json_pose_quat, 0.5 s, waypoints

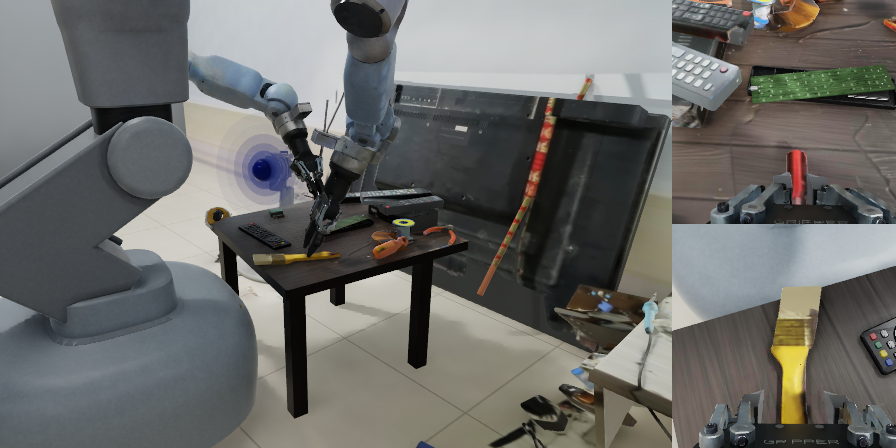R 288 -154 27, -41 14 -90, 33 94 0, 49. L 461 91 46, 6 -61 -79, -100 -9 -1, 14. Camera -199 -1060 448, 49 80 -34, 85 -52 0
{"right": {"position": [0.288, -0.154, 0.027], "rotation": [0.220, -0.164, -0.961, -0.037], "gripper": 0.049}, "left": {"position": [0.461, 0.091, 0.046], "rotation": [0.218, 0.697, -0.639, 0.242], "gripper": 0.014}}

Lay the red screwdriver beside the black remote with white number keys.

{"right": {"position": [0.277, -0.150, 0.014], "gripper": 0.048}, "left": {"position": [0.478, 0.100, 0.020], "rotation": [0.216, 0.702, -0.634, 0.243], "gripper": 0.000}}
